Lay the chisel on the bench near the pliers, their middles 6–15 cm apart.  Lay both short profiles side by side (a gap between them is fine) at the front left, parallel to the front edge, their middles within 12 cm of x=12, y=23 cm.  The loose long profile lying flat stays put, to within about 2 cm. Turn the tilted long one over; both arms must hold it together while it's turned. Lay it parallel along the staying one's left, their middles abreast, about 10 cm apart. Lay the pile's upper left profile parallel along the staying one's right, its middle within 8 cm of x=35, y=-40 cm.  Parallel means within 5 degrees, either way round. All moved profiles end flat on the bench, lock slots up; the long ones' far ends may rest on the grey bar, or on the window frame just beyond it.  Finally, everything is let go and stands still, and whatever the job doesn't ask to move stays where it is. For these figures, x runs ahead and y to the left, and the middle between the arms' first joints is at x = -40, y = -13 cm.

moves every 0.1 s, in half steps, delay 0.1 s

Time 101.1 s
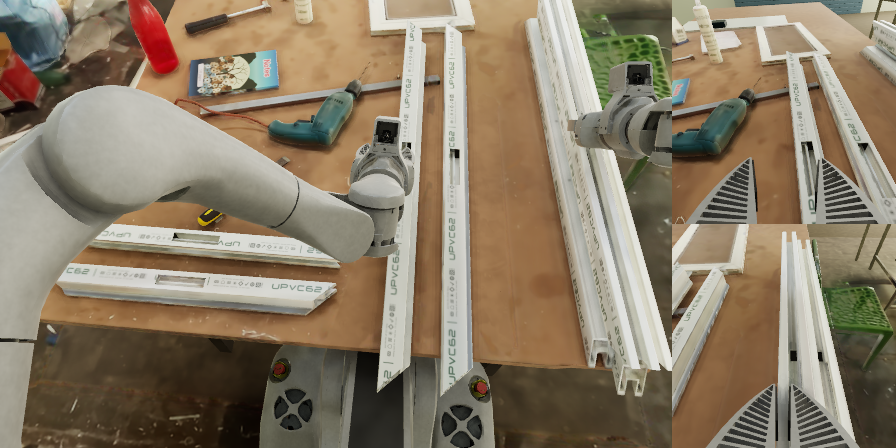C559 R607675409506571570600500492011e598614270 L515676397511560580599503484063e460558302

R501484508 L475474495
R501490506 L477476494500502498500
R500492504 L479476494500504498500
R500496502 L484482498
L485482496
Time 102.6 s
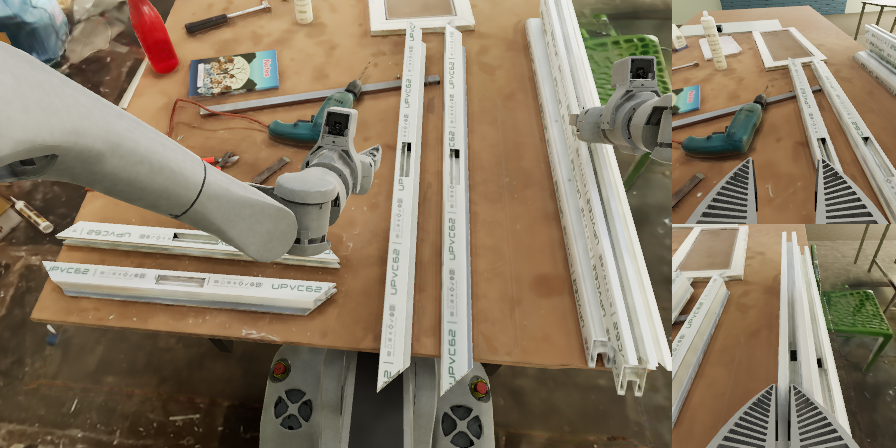C559 R607673410506570571600500491011e599614270 L500664390518560578597501476063e444543299

L487486495
L490486497500502498500
L492486499
L490488497
L494490497
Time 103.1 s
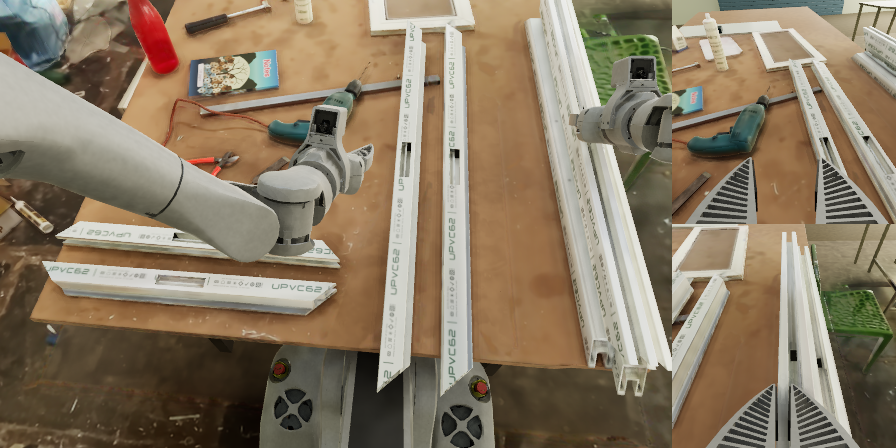C559 R607673410506570571600500491011e599614270 L497662389520560577597500475063e440541298

L494492497500502500500
L494492497
L494492497
L494492497
L494492497500502500500e478498498
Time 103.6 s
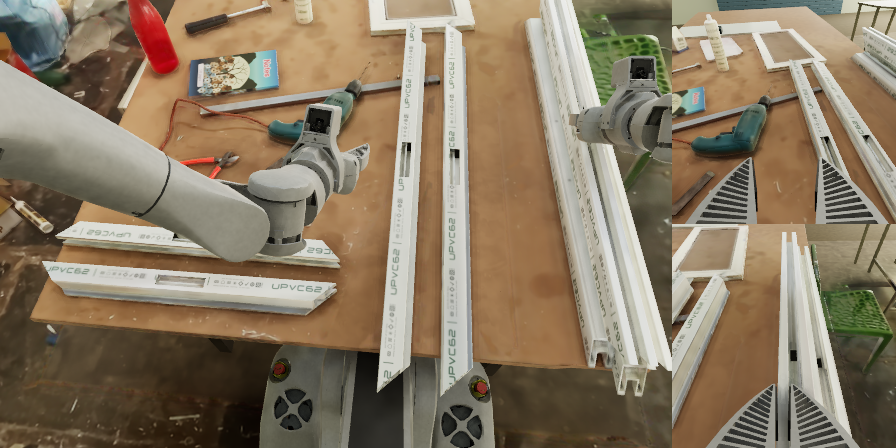C559 R607673410506570571600500491011e599614270 L496660388520560577597500474063e438539297

L494492499e476500497
L490494497
L492494497500502500500
L492492497
L494492497
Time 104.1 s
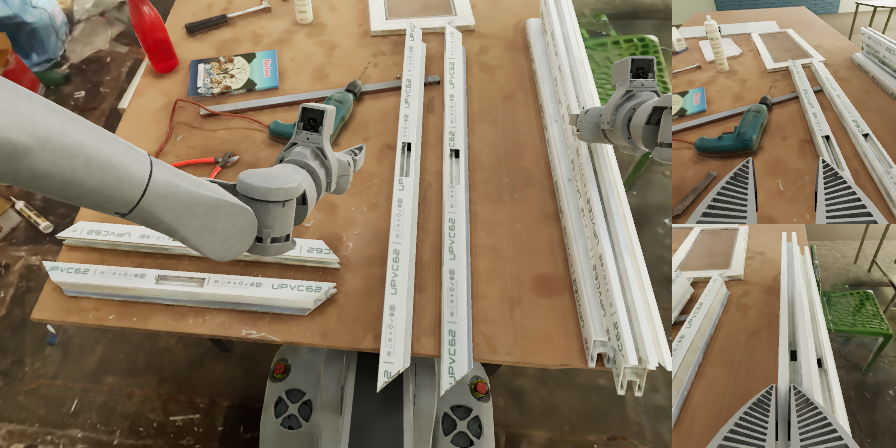C559 R607673410506570571600500491011e599614270 L494659387521561577596500473063e435538296

L498494498
hold
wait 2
R481504494499502490490
R463508488498502480490
R433522477495500472490
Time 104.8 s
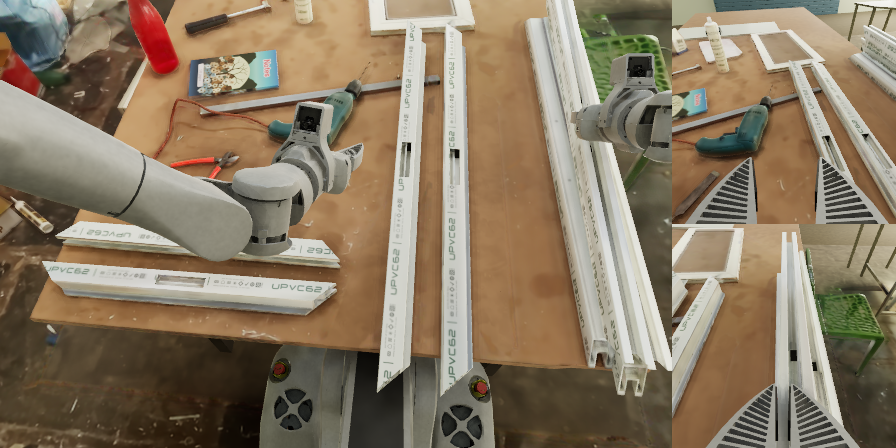C559 R608672411510569572599497489011e598614270 L493658387521560577596500473063e434537296

R424528470492500467490
R442524480494498479490
R446528480494498479490
R451530475494500466490
R443542474492498463490
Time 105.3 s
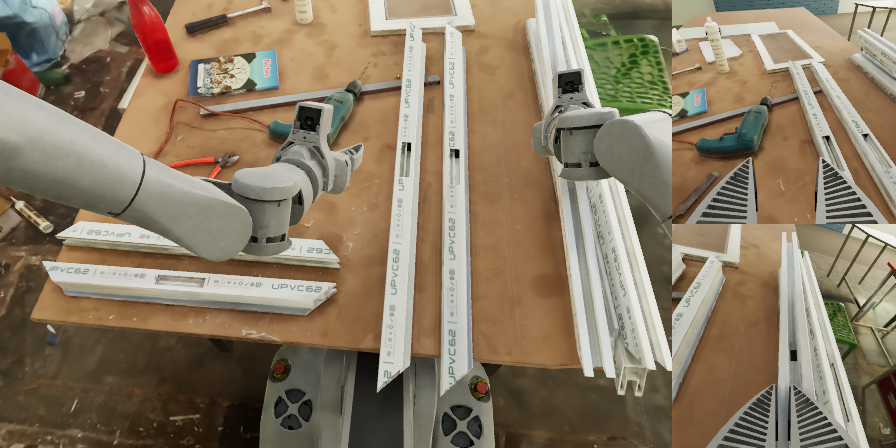C559 R595675406530566569595471487011e589621271 L493658387522560577596500473063e434537296

R455544475494498462490e426540504
R473548477494498460490e425542498
R473562473492498463490
R479562474492500461490
R484554478494500460490
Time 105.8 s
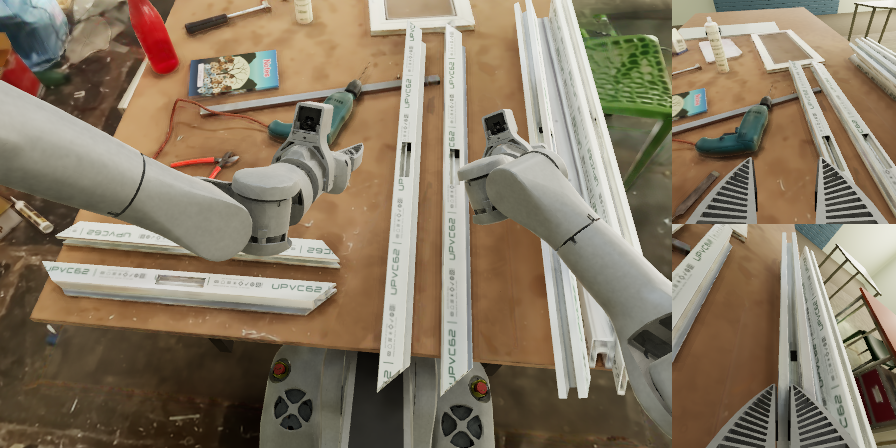C559 R587685401550556566580440490011e573629272 L493658387522560577596500473063e434537296

R484548480494498464490
R484548480494498466490
R486548483495500476490e423516490
R487548489497500488490e434510489
R491532491498498496514
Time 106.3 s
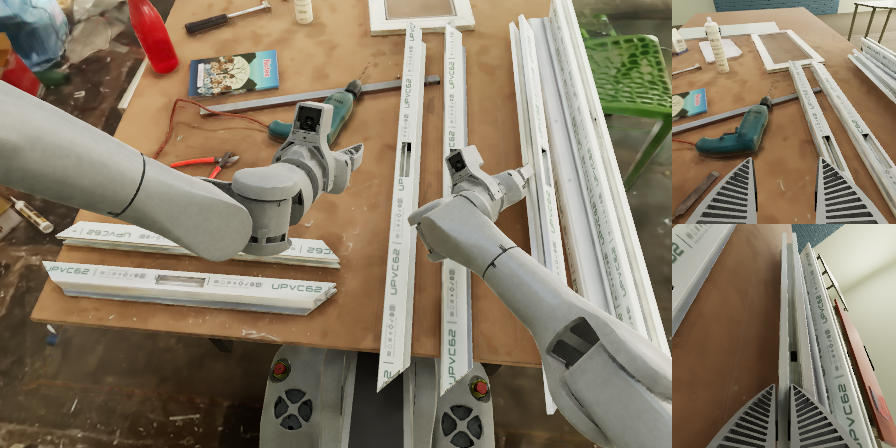C559 R586696397564543564561421491011e556633271 L493658387522560577596500473063e434537296

R497510492498498498511
R504498498500500496509
R505504493e491506493
R488492497
R469490495
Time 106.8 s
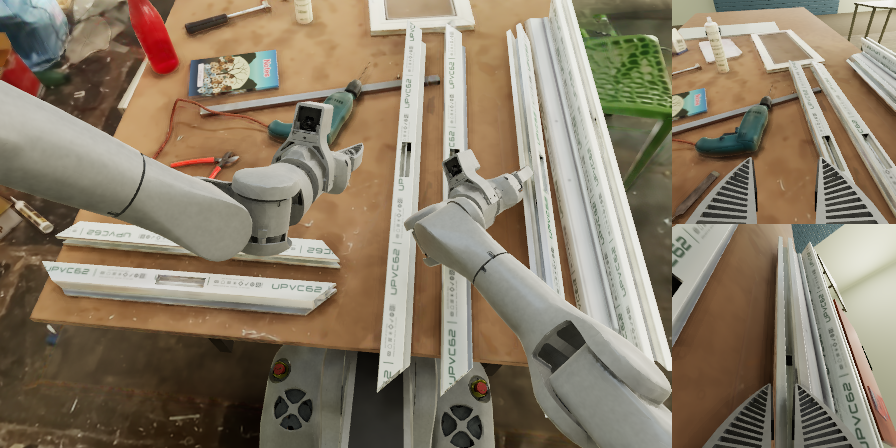C559 R585697397564542564561421491020e552633270 L493658387522560577596500473063e434537296

R462484498
R462478500e463498496
R481454488505490512520e534542458
R487446469510482523520
R516424458517480524529e623574411
